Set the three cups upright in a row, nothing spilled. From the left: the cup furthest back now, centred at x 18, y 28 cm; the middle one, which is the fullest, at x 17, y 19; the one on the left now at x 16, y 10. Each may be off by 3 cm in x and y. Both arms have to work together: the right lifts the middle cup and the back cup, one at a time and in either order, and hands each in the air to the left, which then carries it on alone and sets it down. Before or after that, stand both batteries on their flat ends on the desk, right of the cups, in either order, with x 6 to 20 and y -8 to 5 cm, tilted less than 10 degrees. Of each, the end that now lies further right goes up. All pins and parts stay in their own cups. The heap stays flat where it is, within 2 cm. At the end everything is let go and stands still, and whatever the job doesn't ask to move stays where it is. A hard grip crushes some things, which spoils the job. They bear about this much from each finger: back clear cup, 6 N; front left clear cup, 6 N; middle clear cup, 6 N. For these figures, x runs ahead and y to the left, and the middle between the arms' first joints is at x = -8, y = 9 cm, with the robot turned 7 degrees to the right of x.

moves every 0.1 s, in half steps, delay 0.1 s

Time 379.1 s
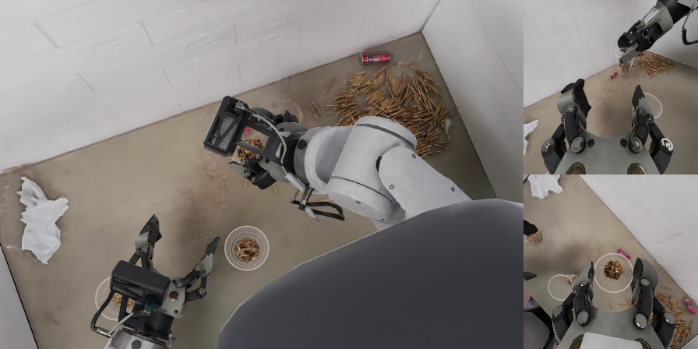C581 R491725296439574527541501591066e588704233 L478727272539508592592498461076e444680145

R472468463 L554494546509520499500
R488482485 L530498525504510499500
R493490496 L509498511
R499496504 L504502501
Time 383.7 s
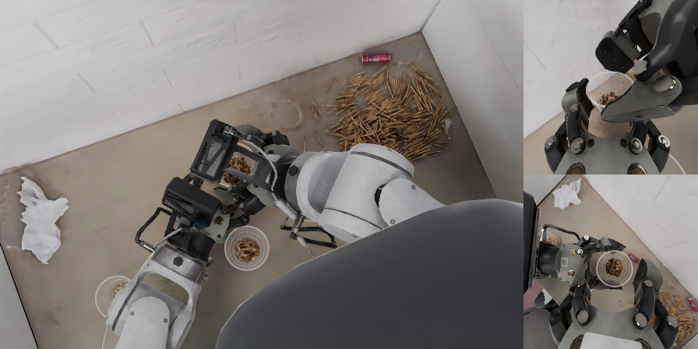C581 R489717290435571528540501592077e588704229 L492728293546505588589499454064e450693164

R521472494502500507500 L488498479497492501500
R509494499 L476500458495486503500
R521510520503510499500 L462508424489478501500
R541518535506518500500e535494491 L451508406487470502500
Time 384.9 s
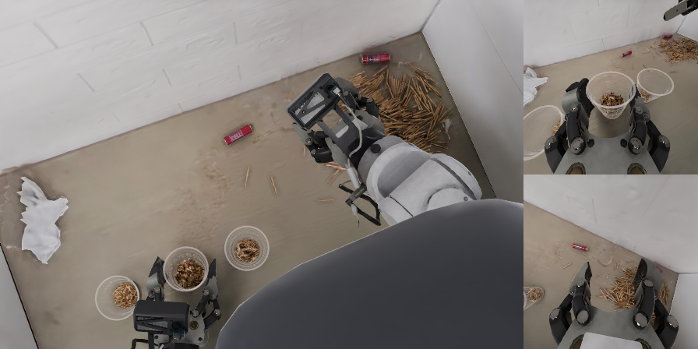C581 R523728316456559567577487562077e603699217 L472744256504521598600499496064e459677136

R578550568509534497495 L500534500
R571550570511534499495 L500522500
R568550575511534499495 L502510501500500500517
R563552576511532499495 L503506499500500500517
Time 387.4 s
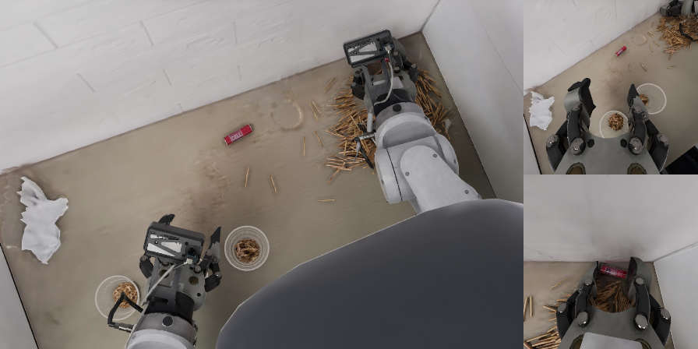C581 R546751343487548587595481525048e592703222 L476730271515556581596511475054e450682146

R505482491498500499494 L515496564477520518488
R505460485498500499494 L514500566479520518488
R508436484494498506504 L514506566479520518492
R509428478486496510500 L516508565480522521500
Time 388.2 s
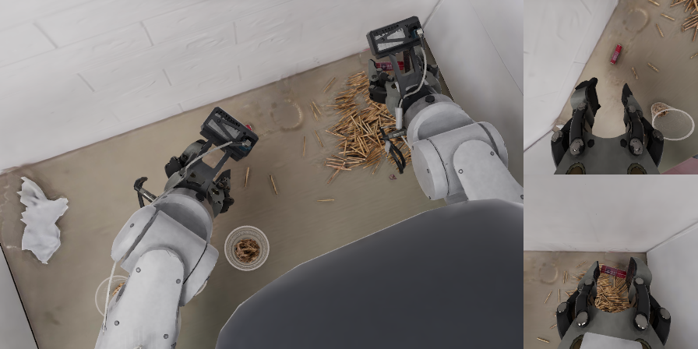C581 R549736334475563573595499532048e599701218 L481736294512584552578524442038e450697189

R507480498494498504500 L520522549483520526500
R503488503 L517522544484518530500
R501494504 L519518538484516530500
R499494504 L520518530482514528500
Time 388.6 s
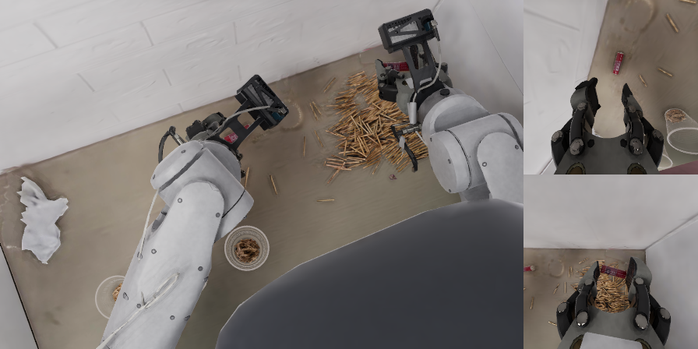C581 R550735333474565571594502533048e601700219 L484741302500592539564531429038e454695207

R499494504 L520512523483512526500
R501494504 L517508518482508523500
R499494504 L518502510482504522500
R499496502 L515498507482504522500e410370649
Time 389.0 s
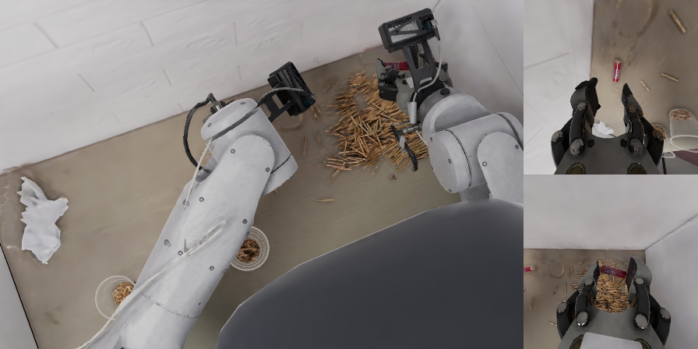C581 R550734334474565571594502533048e601700219 L493743305491596527556527422038e457686225

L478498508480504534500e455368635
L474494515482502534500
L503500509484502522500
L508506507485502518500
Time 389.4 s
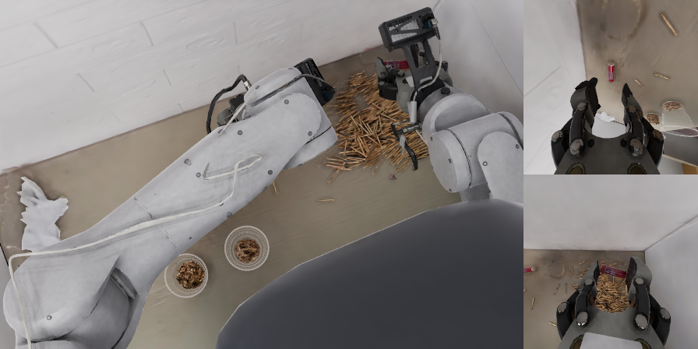C581 R550734334473565571594502533048e601700219 L492743305474595514550526417038e454668245

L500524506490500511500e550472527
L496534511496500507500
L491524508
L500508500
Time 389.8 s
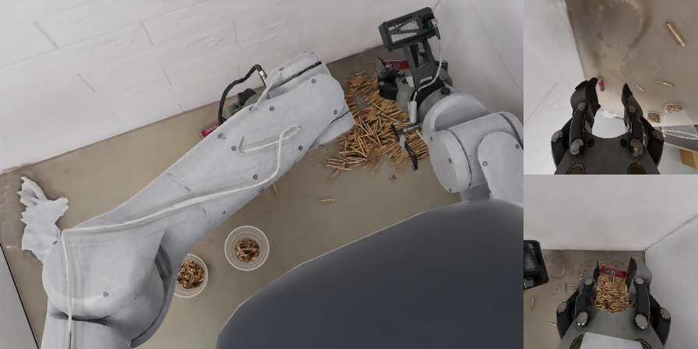C581 R550734334473565572594502533048e601700219 L492748307468594509549524416038e462664249

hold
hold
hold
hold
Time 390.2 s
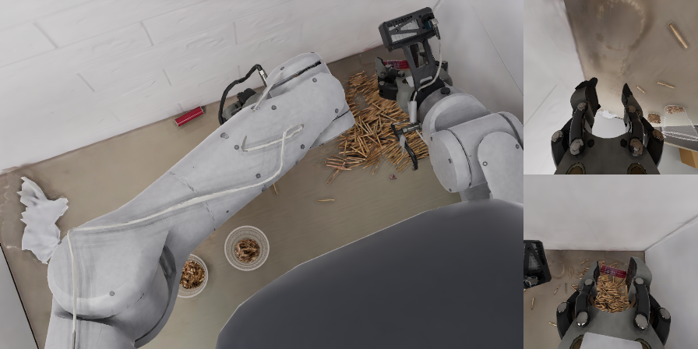C581 R550734334473565572594502533048e601700219 L492748307468594509549524416038e463664249

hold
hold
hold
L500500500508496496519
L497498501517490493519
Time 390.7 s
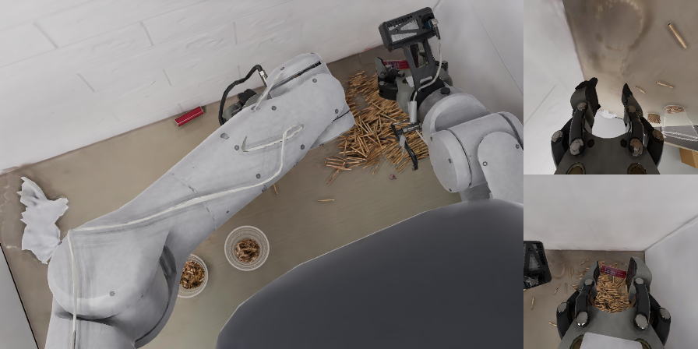C581 R550734334473565572594502533048e601700219 L493748307469594510550526417045e460665248

L492498499525486489512
L494498500529484489500e440496491
L494498500532482487500e444492492
L488494504531484489500
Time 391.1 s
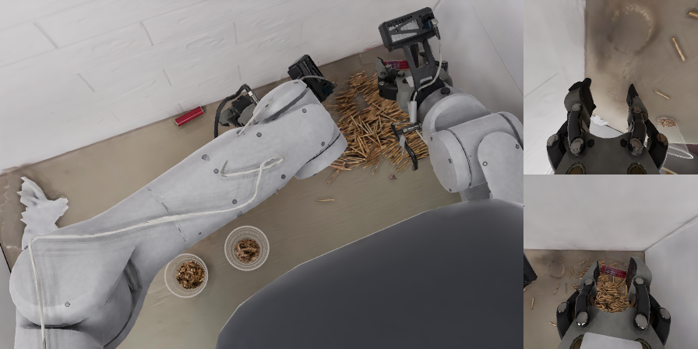C581 R550734334474565572594502533048e601700219 L492748307475593527563537431056e451666246

L485494506529484489500
L489498503530482487500
L487500500530482487500
L487502500528482486500
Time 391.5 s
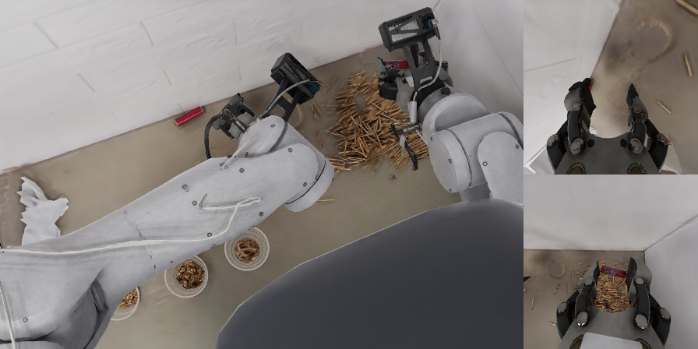C581 R550734334474565572594502533048e601700219 L490747308478587545574545450056e443667242

L485502501528480486500e473514474
L484500503528480484500e476520471
L482502504527480484500
L480504502523478482500
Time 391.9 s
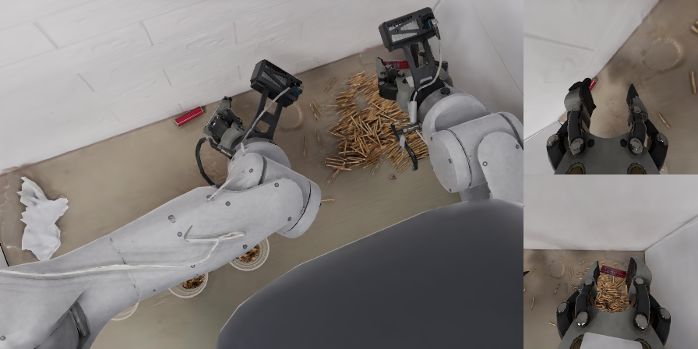C581 R550734334474565572594502533048e601700219 L488747310480578560585544472056e438672235

L478504503523478480500
L477504505524476479500e494554430
L472506501520474477500e503560423
L472510497515474473500
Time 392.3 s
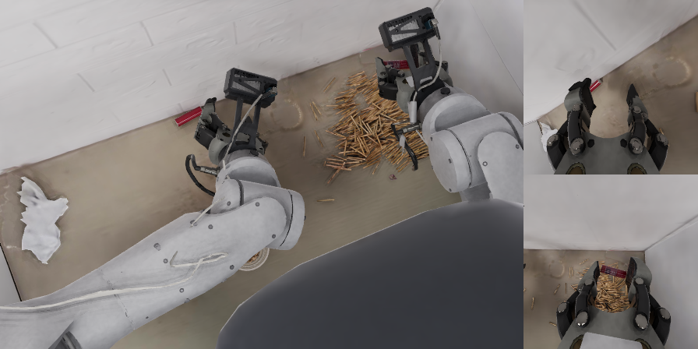C581 R550734334474565572594502533048e601700219 L484748311481569569594533493056e437681224

L468508500515472475500
L466508501512470477500e524546434
L466510499511470478500e535546432
L466510495511466478500
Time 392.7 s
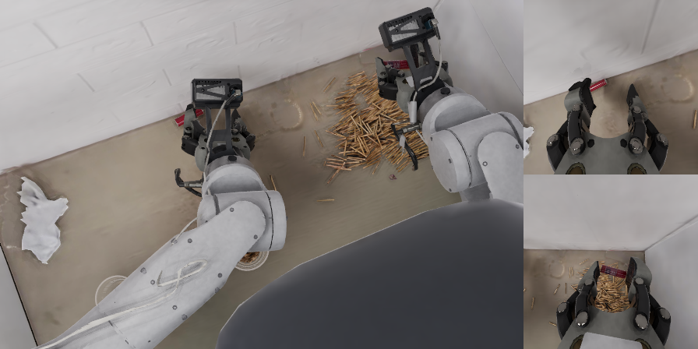C581 R550734334474565572594502533048e601700219 L479749312478565573598516515056e441689212

L465506497513466485500
L465502499517466493500e561532457
L473502499515474501500e566530461
L481508494509480503500
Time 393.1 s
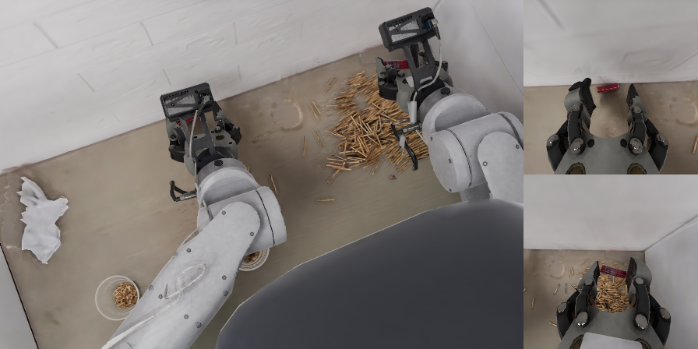C581 R550734334474565572594502533048e601700219 L473748313465557574593508537056e449695204

L488504498506490502500
L496504499
L496502501
hold
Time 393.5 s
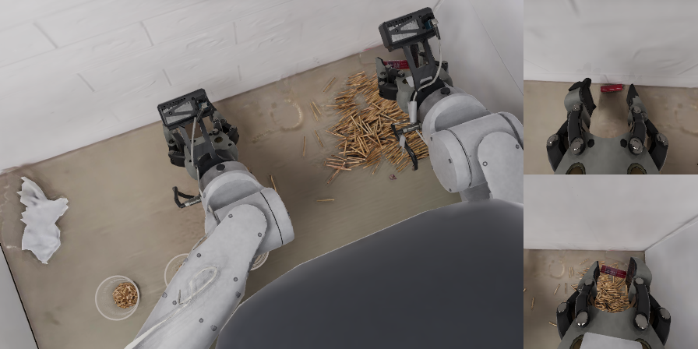C581 R550734334474565572594502533048e601700219 L472749313462555574591508541056e454697202

hold
hold
L470500490498500499523
L444500479496500501523
L411500468493500502514
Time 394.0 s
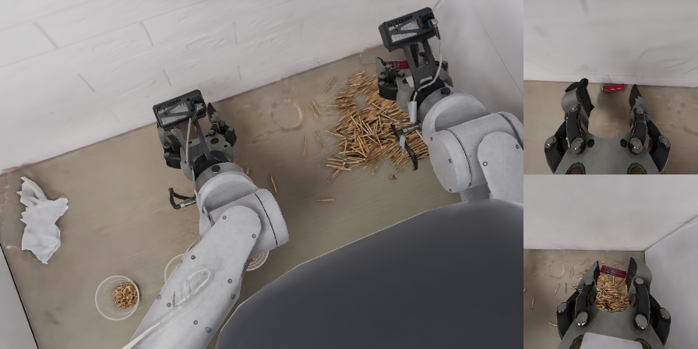C581 R550734334474565572594502533048e601700219 L467749311462556573591508541077e451696199

L402498465494502500500e465498434
L427510480e501506446
L460530489
L489528501
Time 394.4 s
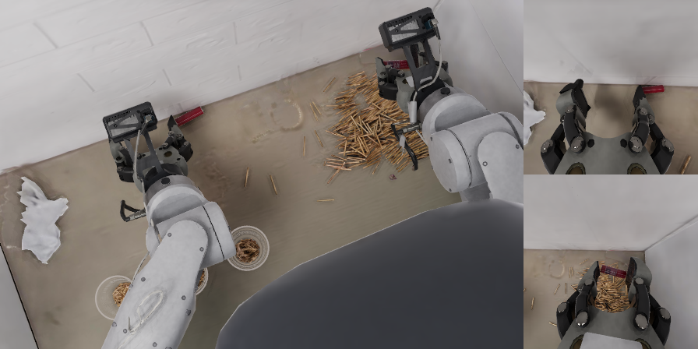C581 R550734334474565572594502533048e601700219 L453751307463558572591509540079e447696191

L492522504
L503510505e531508496
L509502505e535510495
L513504498495498496500
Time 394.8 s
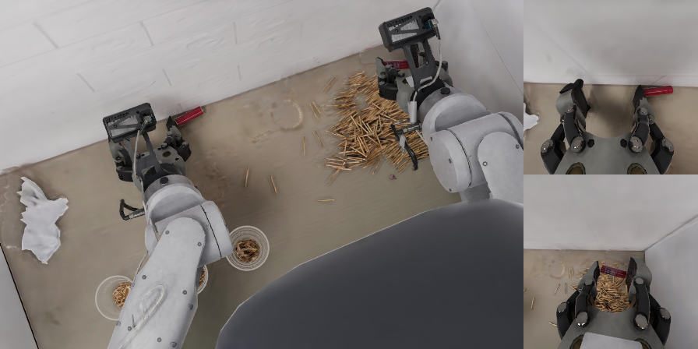C581 R550734334474565572594502533048e601700219 L454754308463558572591509540079e450697191

L511504493492500497500
L511496493494500498500
L513494492494500498500e521504494
L511496491492500497500e526506492
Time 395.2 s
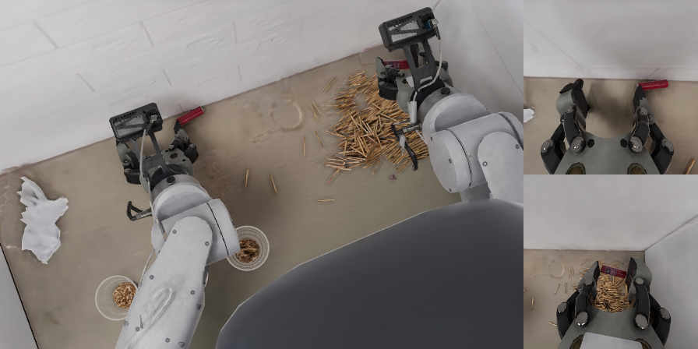C581 R550734334474565572594502533048e601700219 L456754306464563569592510539079e453698191

L515500488493498496500
L513498492493498496500
L514498490493498496500
L513494494494500498500e520504496
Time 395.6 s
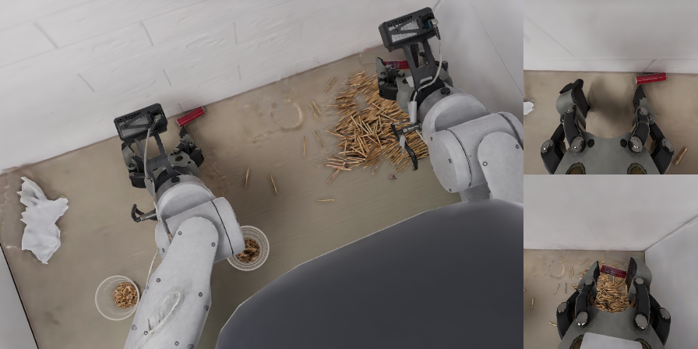C581 R550734334474565572594502533048e601700219 L459755303465568564591509540079e456699190

L512496496494500498500e525504496
L508500494
hold
hold
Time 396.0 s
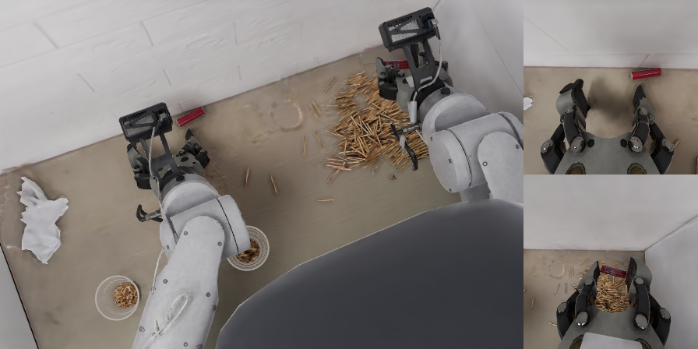C581 R550734334474565572594502533048e601700219 L460755302466570563591510540079e458699189

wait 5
L476494503508500503500
L453490503515502507500
L454498510516502508500
L473506518516502508500
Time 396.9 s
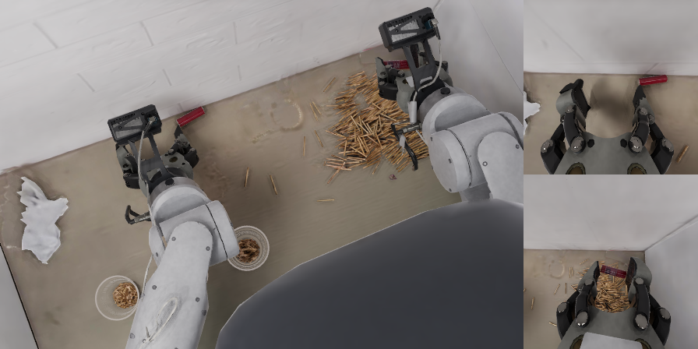C581 R550734334474565572594502533048e601700219 L454752305464563569592509539079e458699188

L490510518509500505500e517502506
L497510514e518502510
L506504513
L508500509
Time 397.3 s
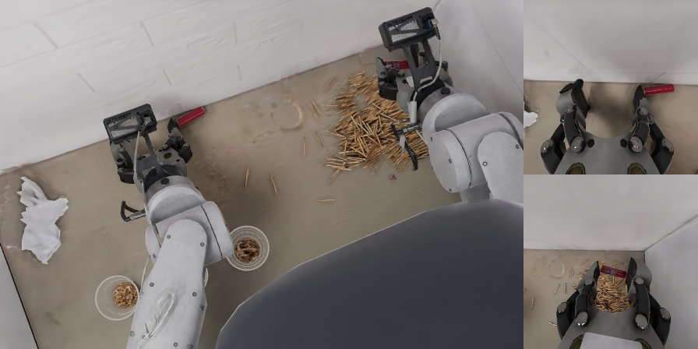C581 R550734334474565572594502533048e601700219 L453754307463559571591509540079e460699188

L513498504
L515500501
L515502499496500499500
L516502497
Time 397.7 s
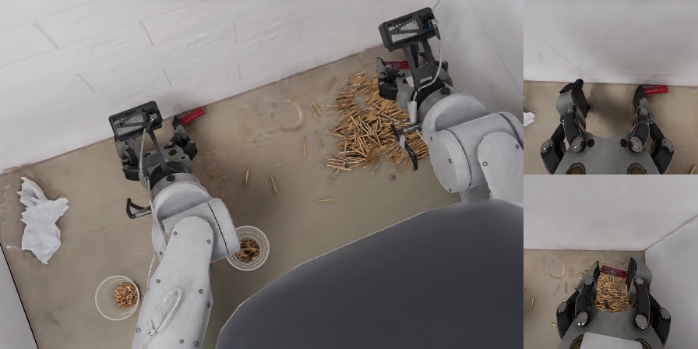C581 R550734334474565572594502533048e601700219 L456754307463560571591509540079e461699189

L516498501498502499500
L516498501496502499500
L515498501
L516494501499500497500e520502503
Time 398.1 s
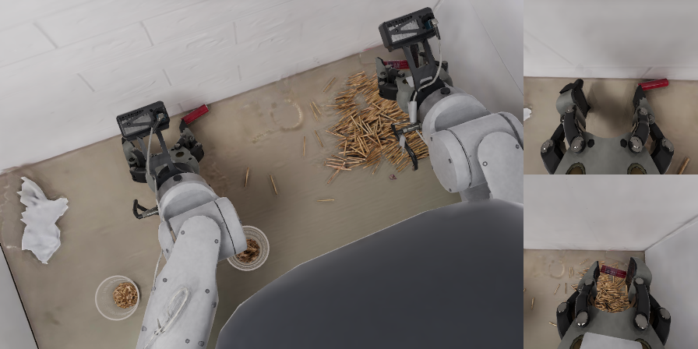C581 R550734334474565572594502533048e601700219 L458754307464562569591510539079e462699189

L517498499497500497500e521502501
L514500496
L507500498
hold
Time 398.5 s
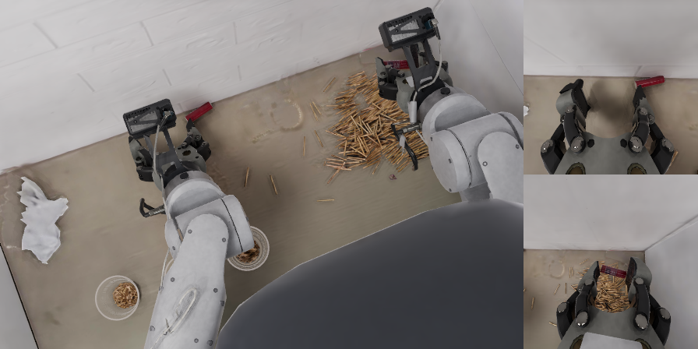C581 R550734334474565572594502533048e601700219 L461754307464564568591509539079e464699190

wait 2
L509484503499500502494
L517466506499500502494
L548468527511502506488
L571484540517502512488
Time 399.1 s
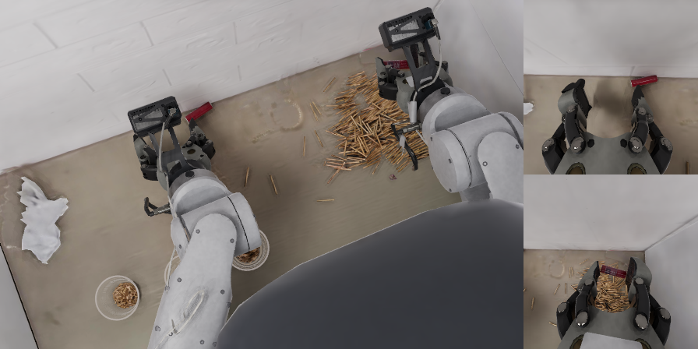C581 R550734334474565572594502533048e601700219 L464749309462560570591510540071e467699191

L573508533513502511489e568496525
L553512530512502508494e560494522
L524520516509500505500
L503522509507500504500
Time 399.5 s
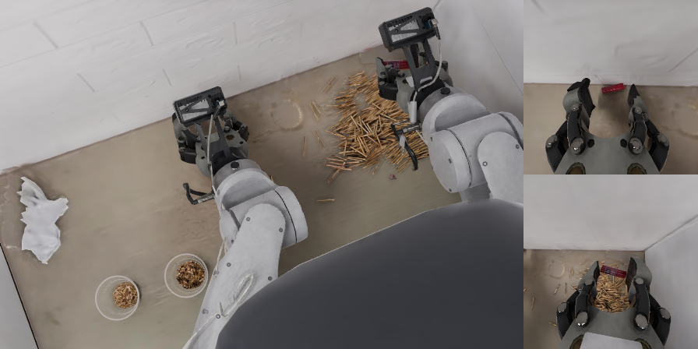C581 R550734334474565572594502533048e601700219 L476751315460551576591513540060e476699195

L493514508
L494508506
L495502509
L497504508
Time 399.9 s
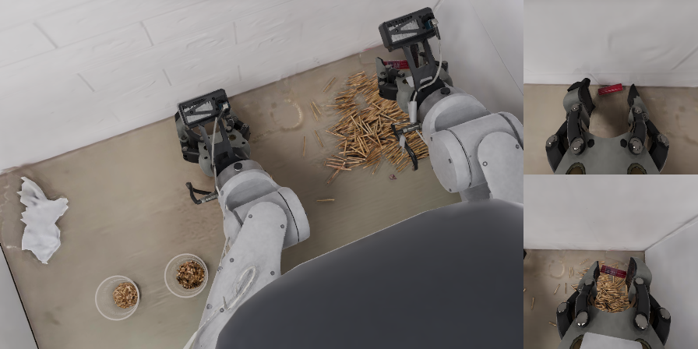C581 R550734334474565572594502533048e601700219 L475753316459549577591513540060e477698197

L498502506500500500494
L499502504500502500494
L497500503500500500488
L496500501500500500488
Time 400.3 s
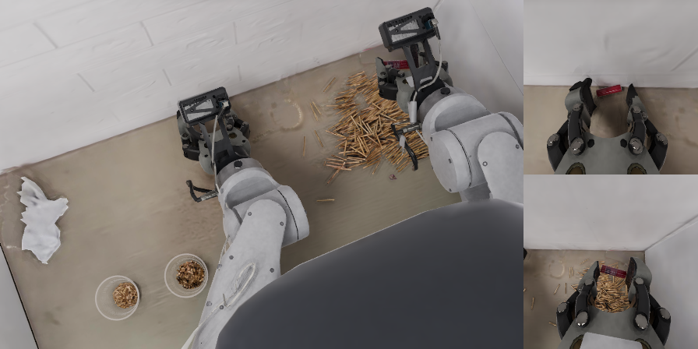C581 R550734334474565572594502533048e601700219 L476753316459549577591513540051e477698197

L496500501500500500488
L496500501500500500490
L496500501500500500492
L497500501500500500494
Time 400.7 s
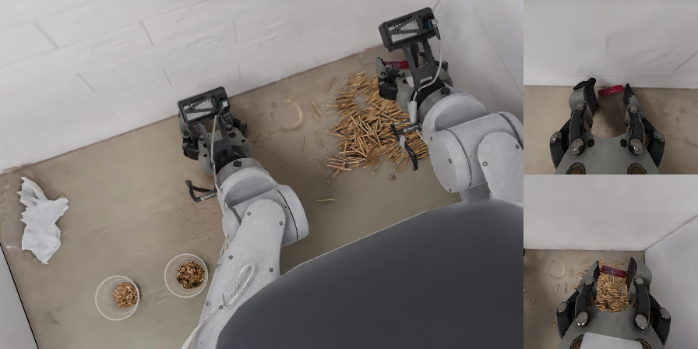C581 R550734334474565572594502533048e601700219 L475753316459549577591513540043e477698197

L498500499500500500494
L500500500500500500504
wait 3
L503496492
L504494487
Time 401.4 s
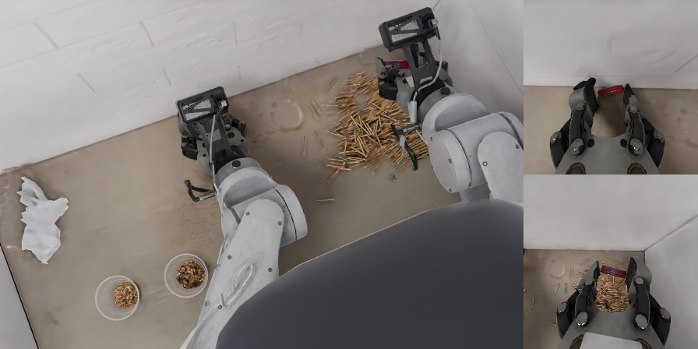C581 R550734334474565572594502533048e601700219 L475753316459550577591513540043e477698196

L509490480496504499500
L510490476492506497500
L509488480492506497500
L507492485494504498500
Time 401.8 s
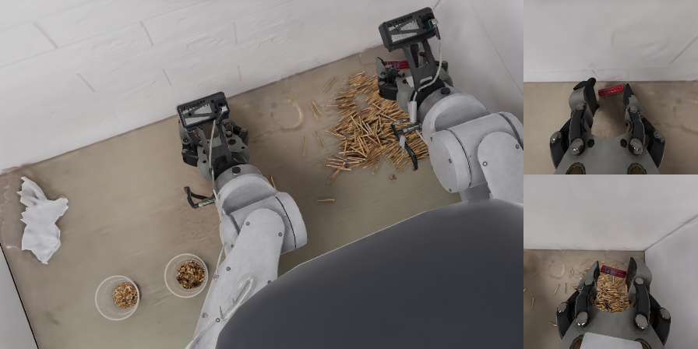C581 R550734334474565572594502533048e601700219 L476751312462554575592513537043e476699193

L506492487496504499500e505500485
L506494487494504498500e505500485
L505494485492502497500
L506490489494504498500
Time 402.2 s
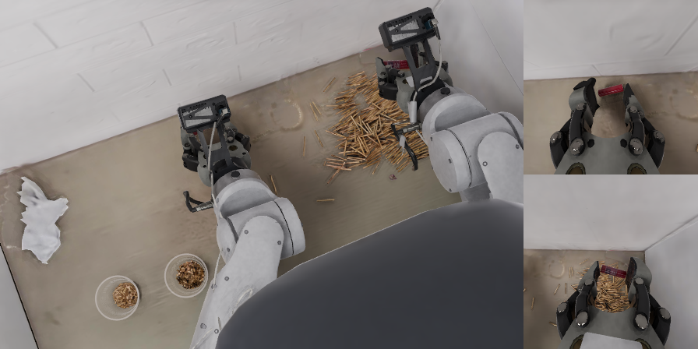C581 R550734334474565572594502533048e601700219 L477750310465558574593513534043e475699190

L506494489496504499500
L503498492
hold
hold
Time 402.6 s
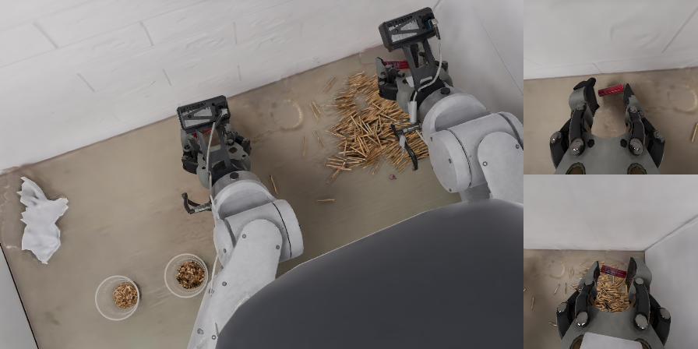C581 R550734334474565572594502533048e601700219 L478749308466559573594513532043e474699189

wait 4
L503500499498510499500
L506500496496518499500
L505500491494526498500
L509500491493534496500
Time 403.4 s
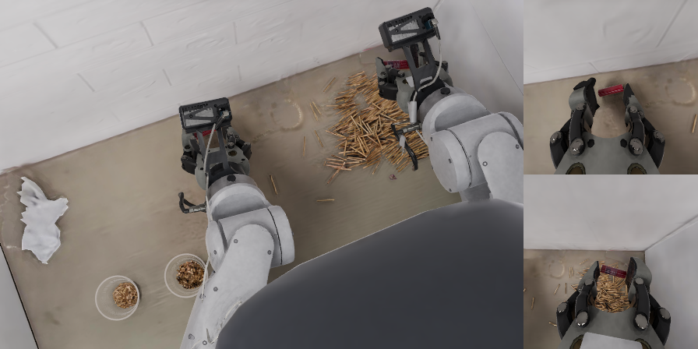C581 R550734334474565572594502533048e601700219 L480749307477562575597513519043e469699187

L506500489494534498500
L501498490494534498500
L503498492494534498500
L499494496496532499500
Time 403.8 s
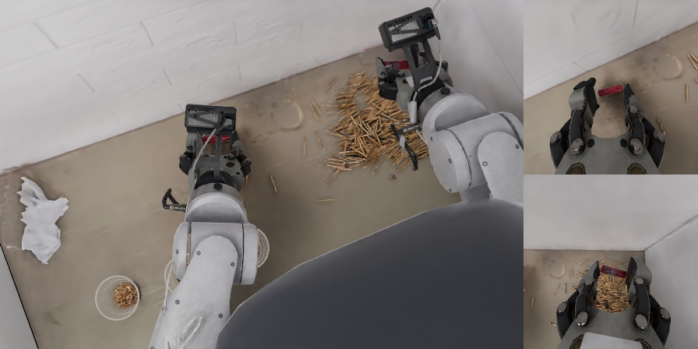C581 R550734334474565572594502533048e601700219 L482750305500566575599510491043e459699184

L502496494494532498500
L499496496494530498500
L496504499498520499500
L495516503500510500500
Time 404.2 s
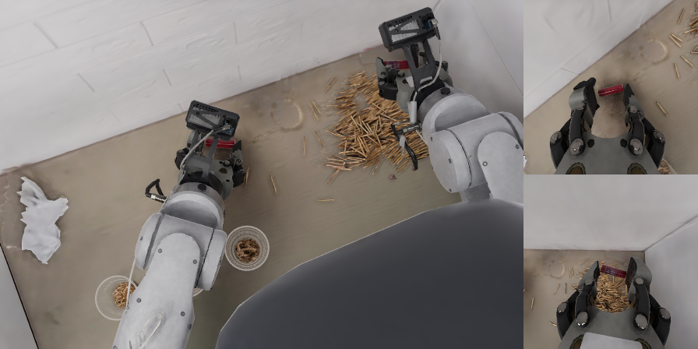C581 R550734334474565572594502533048e601700219 L483750303517568571595508470043e451698185

L497520501
L497516501
L499508502500500500519
L499504502500500500519
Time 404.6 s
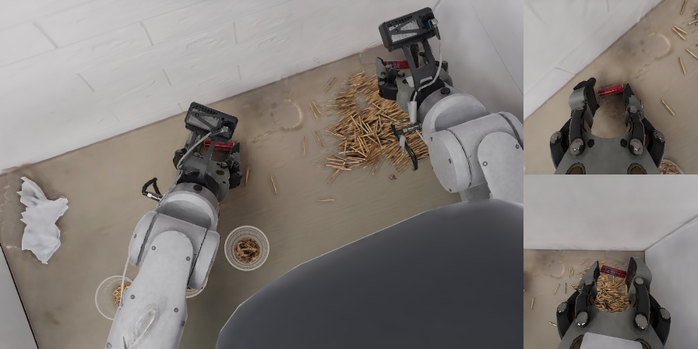C581 R550734334474565572594502533048e601700219 L483753303518569570595508468048e450697185

L499500502500500500513
hold
hold
hold
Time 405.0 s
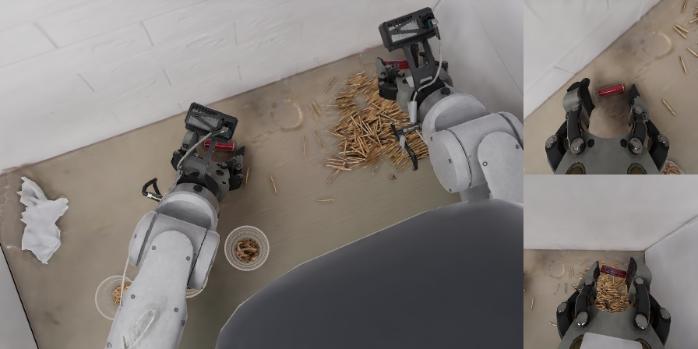C581 R550734334474565572594502533048e601700219 L483753303518569570594508468061e450697186

hold
L499472502500502500494
L499446502497504501494
L496448505495514509488
L496470505490524518488
L497484503487528521488
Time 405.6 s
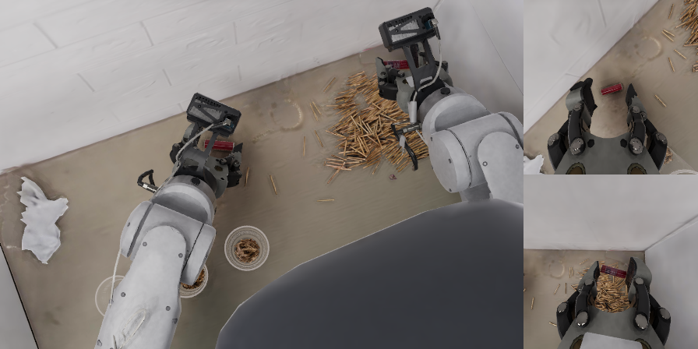C581 R550734334474565572594502533048e601700219 L482746302520574564590512458047e447696189

L499484504489530520490
L496488505489528520494
L495492503487528521500
L497490503485528520500
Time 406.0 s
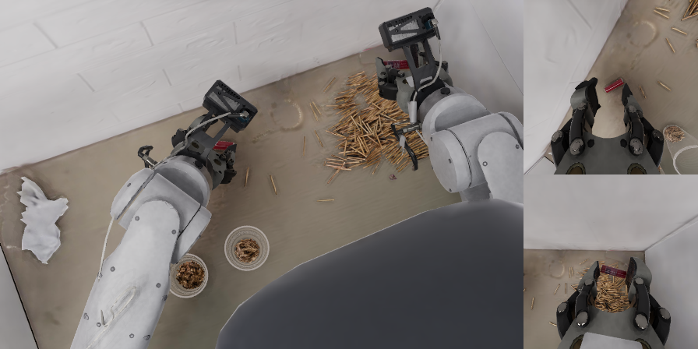C581 R550734334474565572594502533048e601700219 L482744302521583551576519438038e442694198

L499488504487528519500
L501488504487528519500
L501490504487528519500
L502490507487530519500
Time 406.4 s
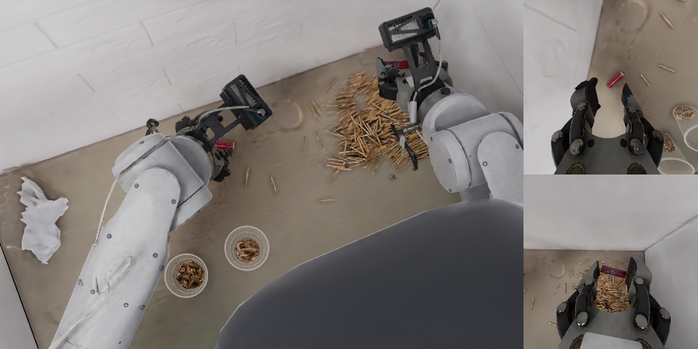C581 R550734334474565572594502533048e601700219 L481742302518591537558521421038e441691208

L501492504487530519500
L501492504489528520500
L501494504489528520500e483464558
L503496503489530522500e480456561
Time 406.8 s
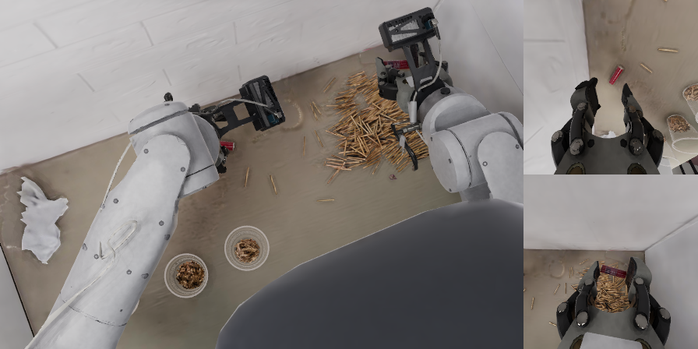C581 R550734334474565572594502533048e601700219 L482741302513596525536519409038e440686218

L492498504491530527500
L497500501492528525500
L506500500492528523500e499464546
L507502498496528526500e495460547
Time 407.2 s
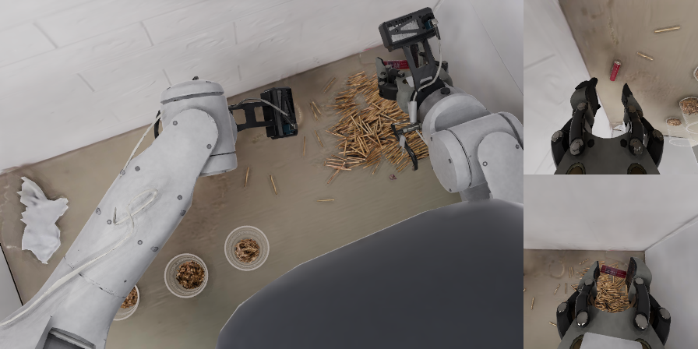C581 R550734334474565572594502533048e601700219 L482741302500599517513517402038e440680228

L501500498499526529500
L506510494501522530500
L511518491503520530500
L509538497501512517500e515476530
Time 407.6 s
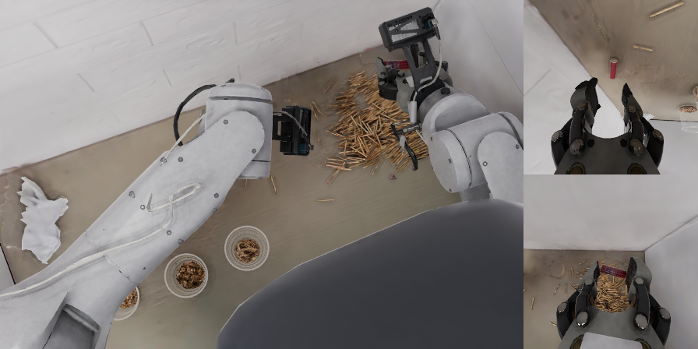C581 R550734334474565572594502533048e601700219 L483743301481596518493517402038e441675234

L504550508500504506500
L493532508
L503510499
L504502499
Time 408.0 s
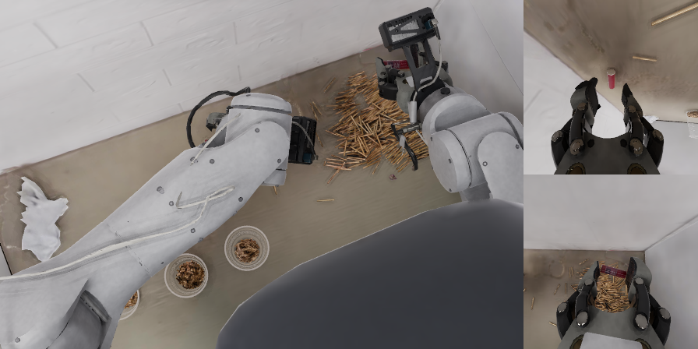C581 R550734334474565572594502533048e601700219 L483749303478596519491517402038e444674237

L504502499
L504502499
L503502499
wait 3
L506510502500500500494
L509518503500498500494
L508522501500498500488
L504520501500500500488e501476522
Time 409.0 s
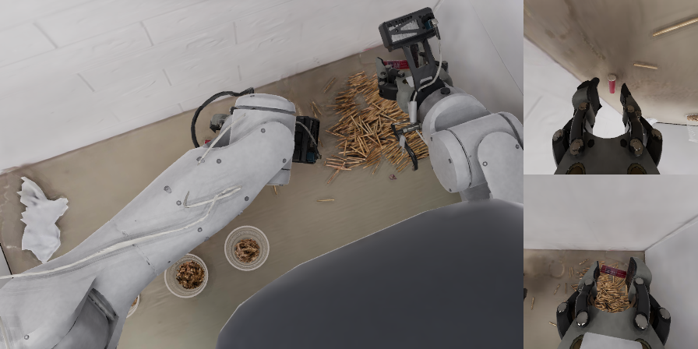C581 R550734334474565572594502533048e601700219 L484752303479596519491517402029e445673238

L499516502500500500488e496468526
L491502509501502504493
L496504505
L501506503
